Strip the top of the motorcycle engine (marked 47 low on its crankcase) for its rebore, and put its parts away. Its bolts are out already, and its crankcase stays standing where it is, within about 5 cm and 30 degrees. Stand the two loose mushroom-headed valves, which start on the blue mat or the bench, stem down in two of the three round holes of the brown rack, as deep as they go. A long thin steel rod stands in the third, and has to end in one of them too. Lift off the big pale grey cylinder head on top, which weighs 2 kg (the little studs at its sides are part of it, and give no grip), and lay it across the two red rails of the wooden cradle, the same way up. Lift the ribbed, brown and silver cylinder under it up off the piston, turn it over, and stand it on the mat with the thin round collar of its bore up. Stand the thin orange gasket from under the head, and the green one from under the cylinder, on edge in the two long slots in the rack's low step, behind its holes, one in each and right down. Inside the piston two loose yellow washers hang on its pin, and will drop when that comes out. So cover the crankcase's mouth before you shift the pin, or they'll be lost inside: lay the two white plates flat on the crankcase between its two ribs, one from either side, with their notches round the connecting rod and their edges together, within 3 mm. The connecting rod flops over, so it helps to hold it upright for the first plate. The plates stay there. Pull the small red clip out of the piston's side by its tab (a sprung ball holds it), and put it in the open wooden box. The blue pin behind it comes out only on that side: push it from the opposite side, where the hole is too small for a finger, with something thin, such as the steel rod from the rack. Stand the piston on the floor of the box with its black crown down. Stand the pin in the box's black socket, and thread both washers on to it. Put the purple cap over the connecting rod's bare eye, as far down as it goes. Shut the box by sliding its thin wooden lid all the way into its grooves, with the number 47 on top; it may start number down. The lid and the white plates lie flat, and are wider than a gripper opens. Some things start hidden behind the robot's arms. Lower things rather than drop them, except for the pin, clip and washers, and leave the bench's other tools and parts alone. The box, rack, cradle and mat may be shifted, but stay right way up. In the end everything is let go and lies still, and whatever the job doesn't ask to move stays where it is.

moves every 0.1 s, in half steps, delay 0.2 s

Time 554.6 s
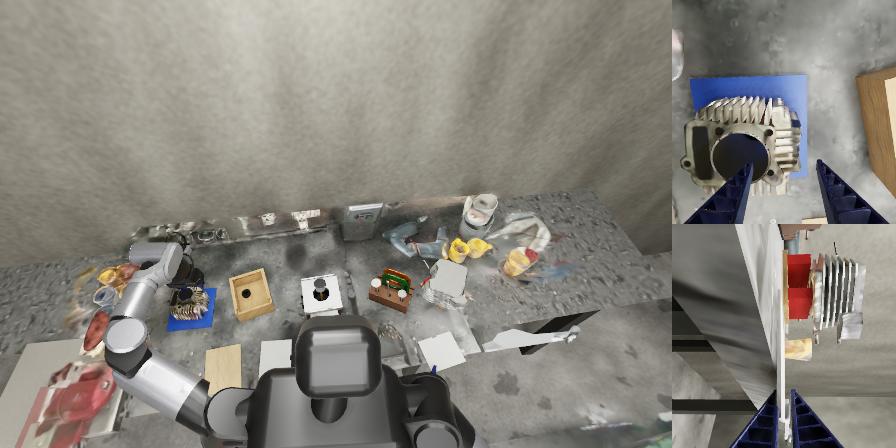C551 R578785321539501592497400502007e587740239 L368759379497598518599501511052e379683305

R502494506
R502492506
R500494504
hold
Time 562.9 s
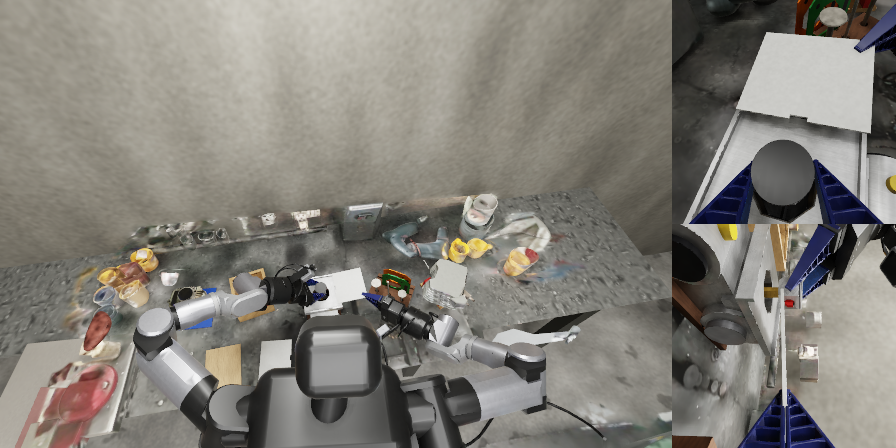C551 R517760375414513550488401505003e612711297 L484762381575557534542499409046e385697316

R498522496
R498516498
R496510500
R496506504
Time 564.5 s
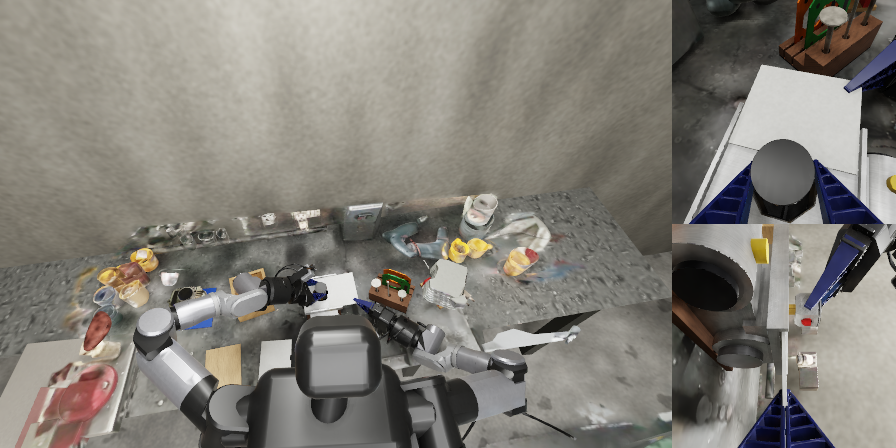C551 R509768374414502551497400499003e607727298 L484762381575557535542499409046e385697316

R484504495
R486504497500500502498
R486504497
R486502497
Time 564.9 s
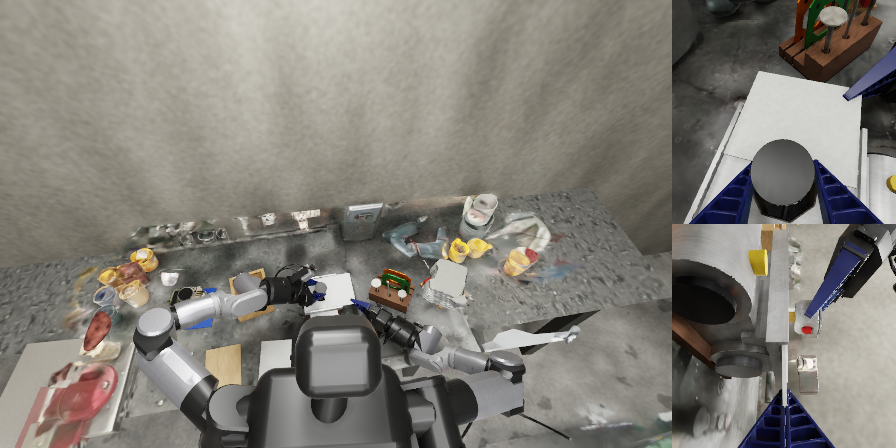C551 R507768374414502551497400499003e606728298 L484762381575557535542499409046e385697316

R490502497
R496502498
hold
hold
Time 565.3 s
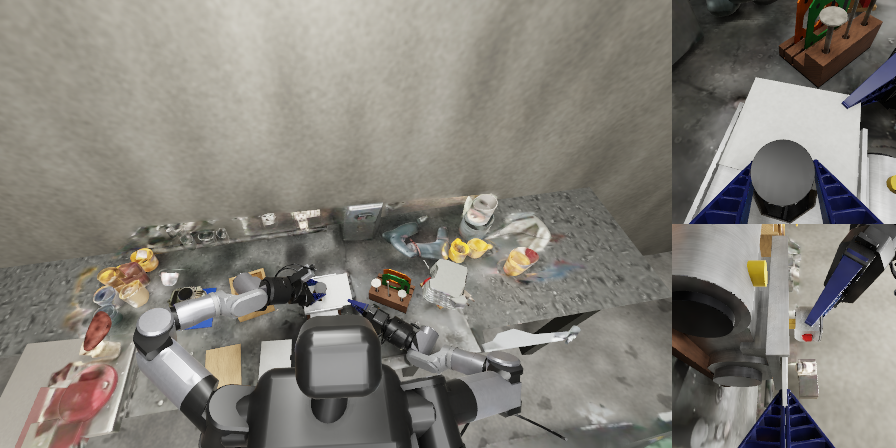C551 R504769373414501551498400498003e605730298 L484762381575557535542499409046e385697316

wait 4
R500502500498500502514 L498498500500500500520
R500502500498500502513 L498498500500500500520
R523500488500500500509 L477482490500498500522
R540496477 L461470481500500500512
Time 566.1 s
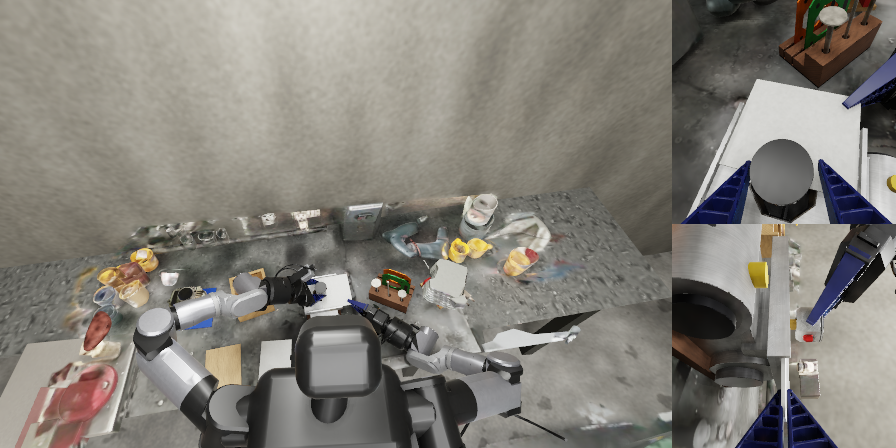C551 R504769373414501551498400500009e605730297 L484762381575557535542500409059e384697315

R542500473 L461470481500500500506
R523500484 L481484486
R517470487 L473470484498500500460
R521440486 L460448477498500500460
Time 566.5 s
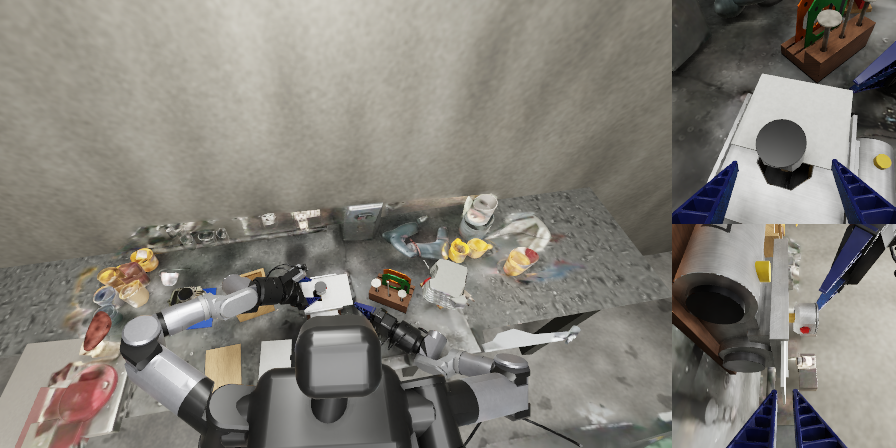C551 R511769369414501551498400499014e608725295 L477757379574557535543500410076e380694310

R513454493 L471460490502500500460
R502484498 L494490494500502500460
L500504496498500500470
L500500500500500500488
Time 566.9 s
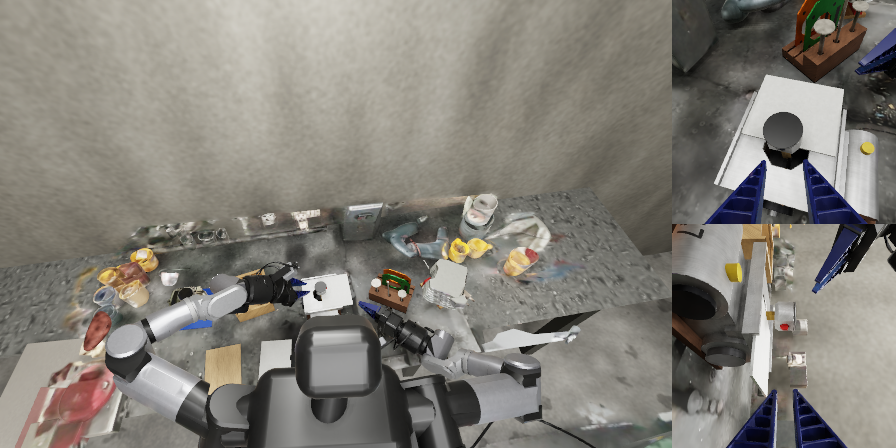C551 R514762367414501551498400499014e611719293 L472750376574557535543500410022e377690304

L500500498
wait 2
L500504498496498500500e500502500
L497514490488496499500e498510500
L491528481478492498500e496520498
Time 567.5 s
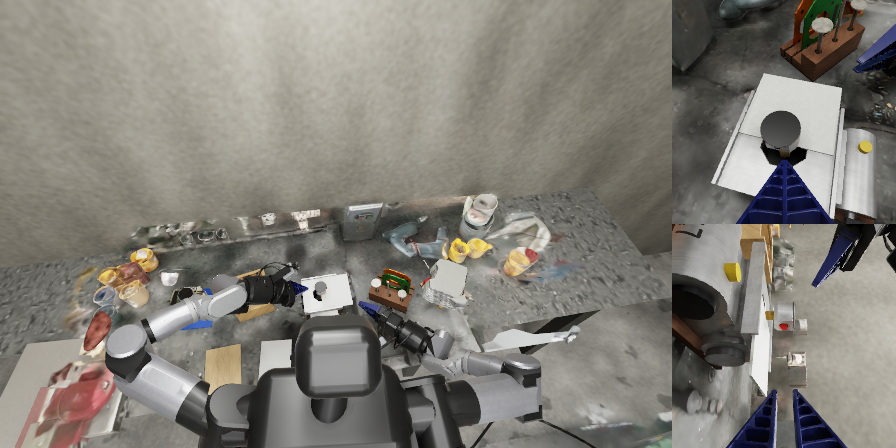C551 R514761367414501551498400499014e611718293 L472751376574557535543499410000e377691304

L484542475468486497500e494528496
L478550468462480497500e493536491
L473558464456476496500e491542485
L465562459450472498500e491546481
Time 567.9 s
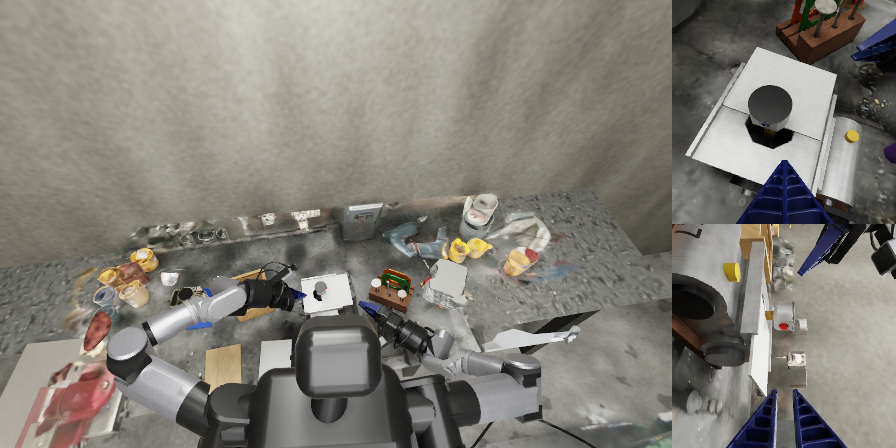C551 R514761367414501551498400499014e612718293 L469757371573562529550482415000e376695303

L455564458448466500500e490548475
L447562458450462500500e490548469
L441562455450460502500e491546463
L437558457452460504500e491542463
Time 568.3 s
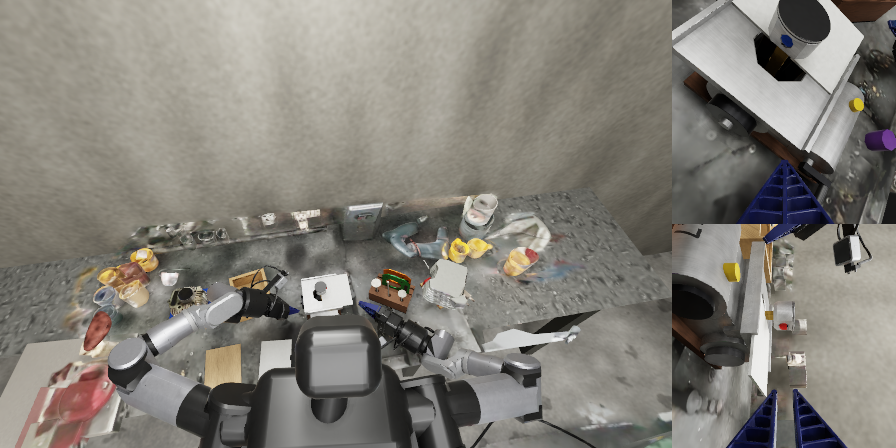C551 R514761367414501551498400499014e612718293 L461771362568571520566454441000e374704299

L437552459455460506500e493536461
L439546461461462507500e495530463
L449538464467468505500e495522465
L460528473476476504500e496516474
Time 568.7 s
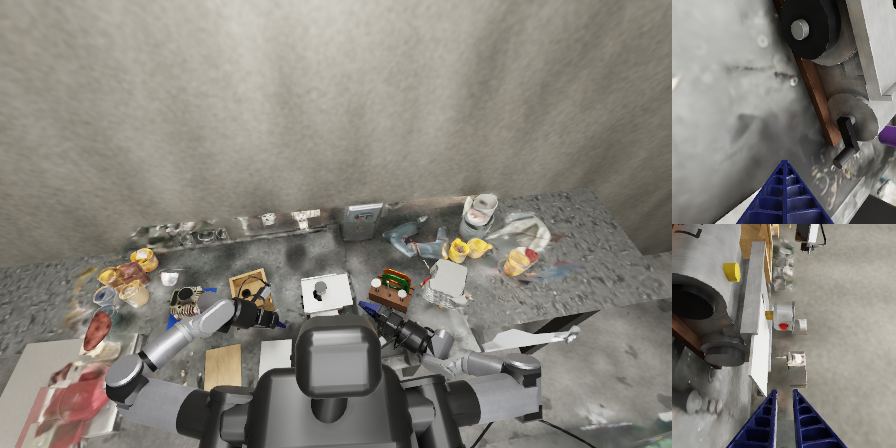C551 R514761367414501551498400499014e612718293 L448782352560579513580443481000e373712291

L475516486488486503500e499510484
L488506495496494502500e499504492
hold
hold
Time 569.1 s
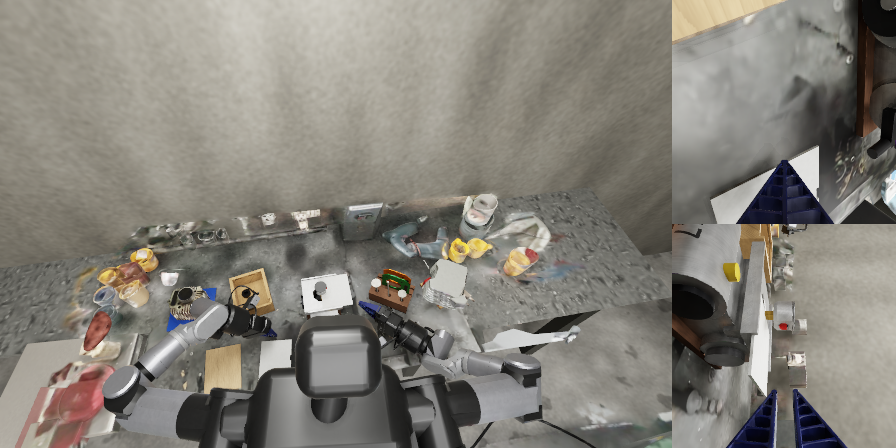C551 R514761367414501551498400499014e612718293 L441787347556582510583444501000e372715287

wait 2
L500504500
L500508502
L500512502
L500512500
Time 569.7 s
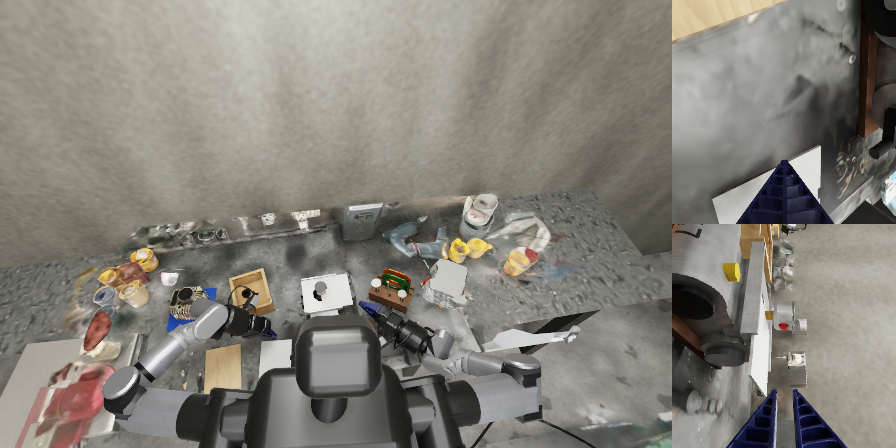C551 R514761367414501551498400499014e612718293 L441788347556582510583444502000e372716286

L500510500
L500510500
L498508500
L498510500
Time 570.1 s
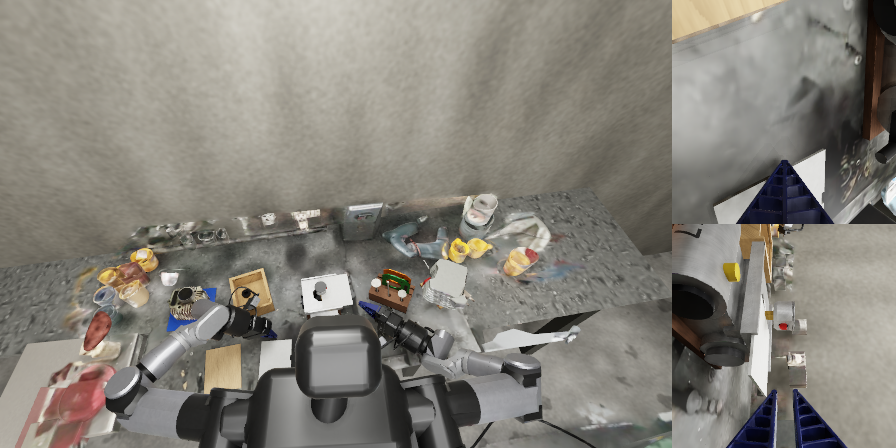C551 R514761367414501551498400499014e612718293 L441789347556582510583444502000e372717287

L500512500
L500512500
L500500500
L500500500
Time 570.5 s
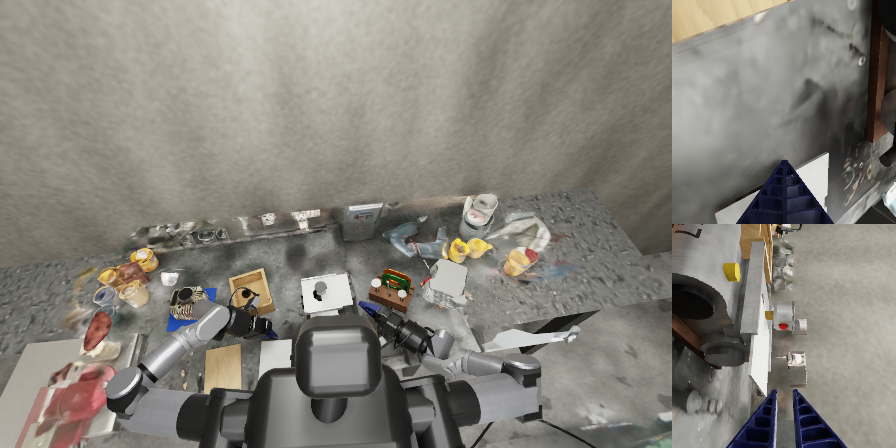C551 R514761367414501551498400499014e612718293 L442790347556582510582443502000e373717287

hold
hold
L501502492
L501502484
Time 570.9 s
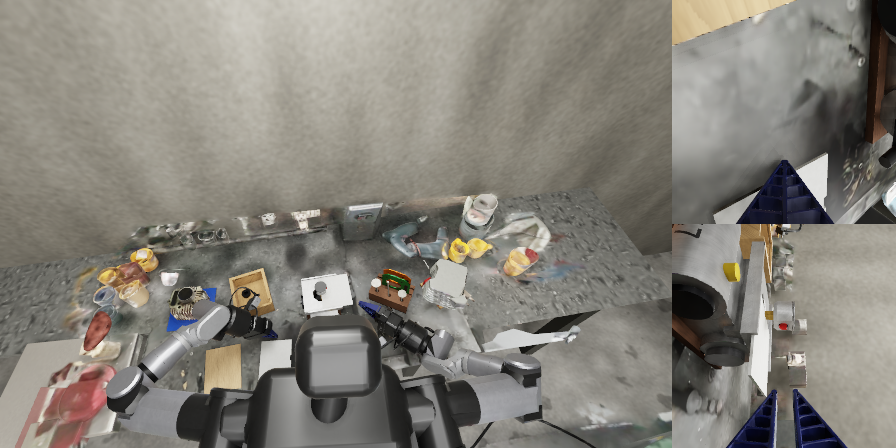C551 R514761367414501551498400499014e612718293 L442790348556582510582443502000e373717287

L501502468
L500502456
L502502452
L502504452
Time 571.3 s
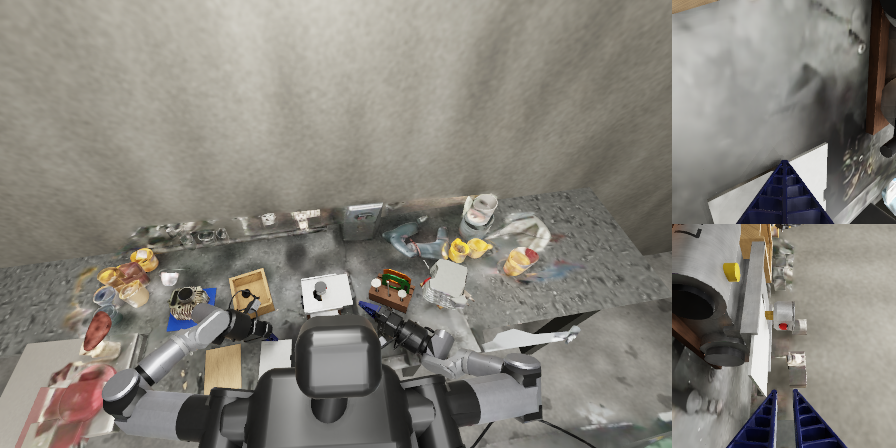C551 R514761367414501551498400499014e612718293 L442790343556582510582443502000e372716284

L500504470
L500502472
L501502468
L501504466
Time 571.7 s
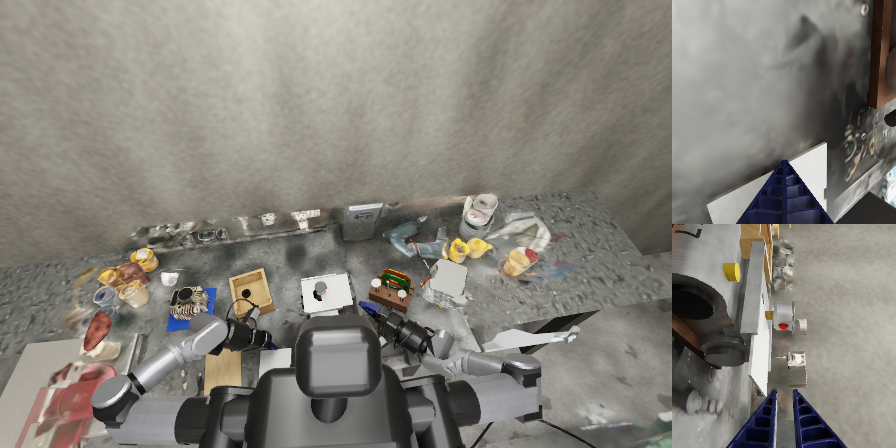C551 R514761367414501551498400499014e612718293 L443790336556582510582443502000e370711279

L500504480
L497504484
L497504482
L498504480
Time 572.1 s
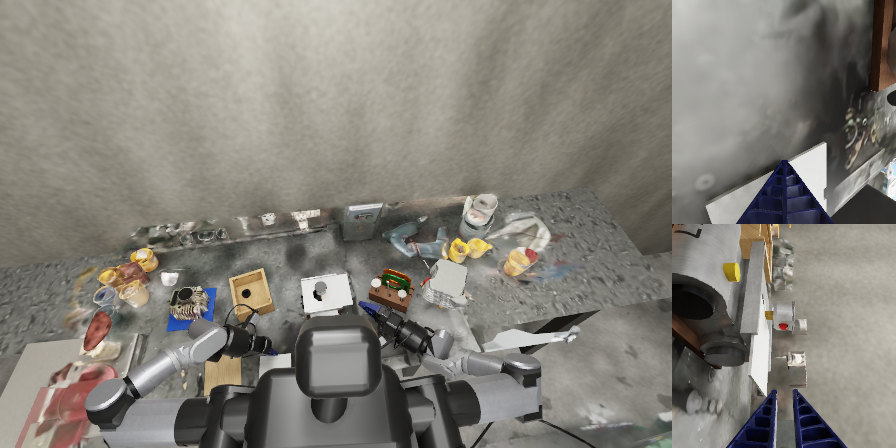C551 R514761367414501551498400499014e612718293 L443790332556582510582443502000e369708277

L499504482
L499504484
L497504486
L497504486
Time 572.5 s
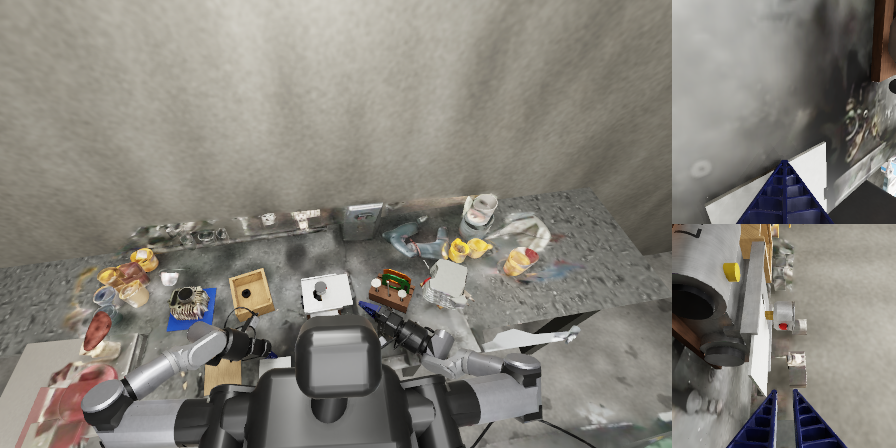C551 R514761367414501551498400499014e612718293 L443790329556582510582443501000e369706275

L497504486
L497504488
L497504492
L496504494
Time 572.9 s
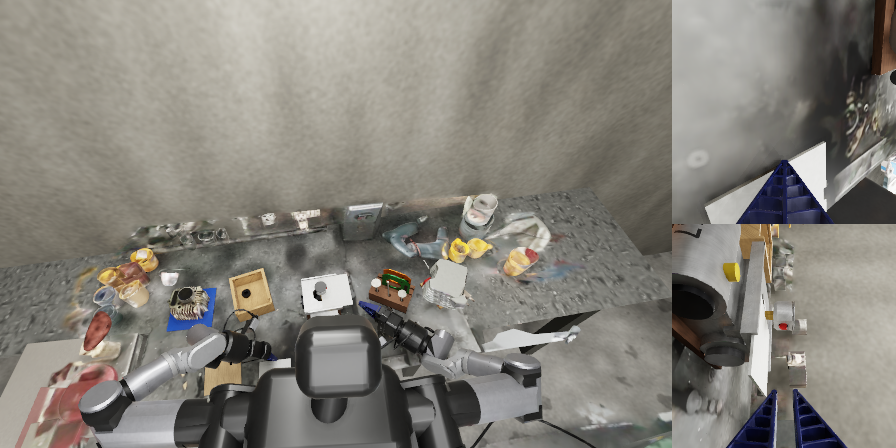C551 R514761367414501551498400499014e612718293 L444790328556582510582443502000e368705274

L496504494
L496504494
L496504496
L496504496
L496504494
L500482502508502499514
L503462508516504499507
L509470515526506498500
L511488513534508497500
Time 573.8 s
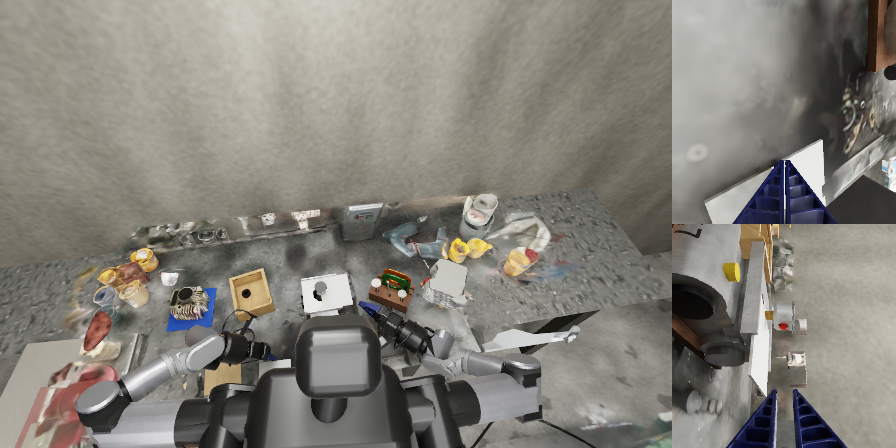C551 R514761367414501551498400499014e612718293 L443788328557581513582443499006e368702273

L507498507534508497500
L507498507534508497500
L506498504534508499500
L504498500534510501500
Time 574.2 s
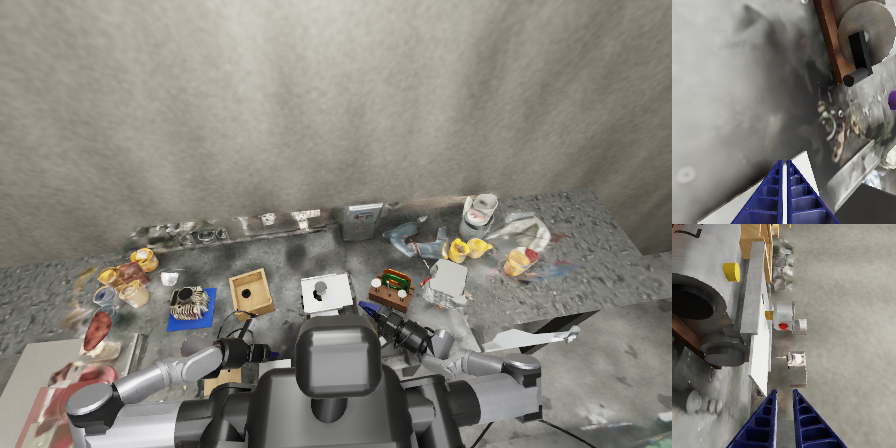C551 R514761367414501551498400499014e612718293 L445785331560575529580444480005e368695270

L502496496532510503505
L498496496532508503505
L496496494534510505505
L493496491534510505500
